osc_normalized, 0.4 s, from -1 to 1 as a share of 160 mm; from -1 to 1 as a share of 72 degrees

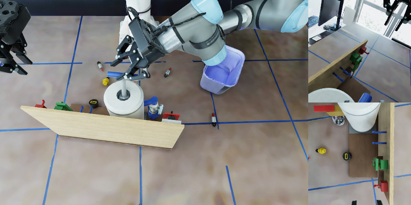R 546 -306 429, 0 0 -100, 99 -16 0, 32. L 533 -62 378, 14 -80 -59, -89 -36 28, 46. Camera 849 21 817, -42 6 -91, 5 100 4

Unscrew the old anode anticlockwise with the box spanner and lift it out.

[0.000, 0.000, 0.000, 0.000, 0.000, 0.000, 0.26, 0.063, -0.011, -0.002, 0.006, 0.021, 0.001, -0.03]
